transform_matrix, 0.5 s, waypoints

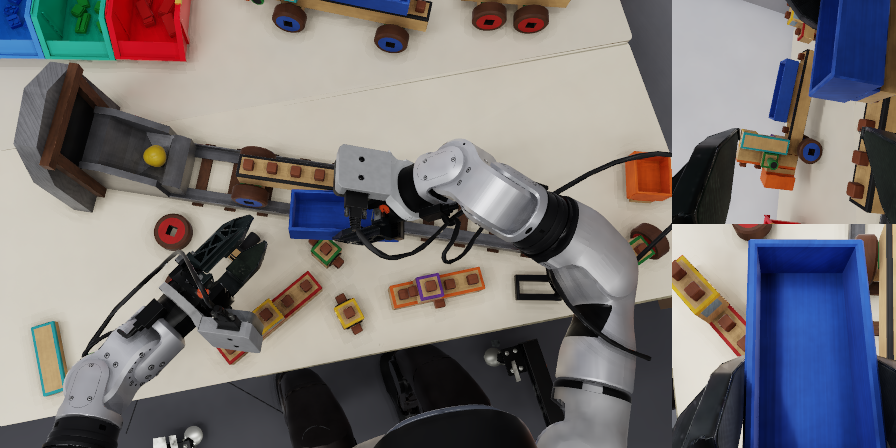R 303 26 167, 5 71 -71, 97 -21 -14, 52. L 287 129 195, 63 -77 -13, -32 -10 -94, 54. Camera 138 62 822, 23 -4 -97, -17 -98 0
right matrix: 0.250 0.967 0.052 0.303 0.675 -0.212 0.706 0.026 0.694 -0.142 -0.706 0.167; gripper: 0.052
left matrix: -0.712 -0.317 0.626 0.287 -0.631 -0.102 -0.769 0.129 0.308 -0.943 -0.127 0.195; gripper: 0.054

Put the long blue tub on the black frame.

right matrix: 0.245 0.953 0.177 0.361 0.668 -0.298 0.682 0.031 0.703 -0.049 -0.710 0.152; gripper: 0.011
left matrix: -0.712 -0.317 0.626 0.287 -0.631 -0.102 -0.769 0.130 0.308 -0.943 -0.127 0.195
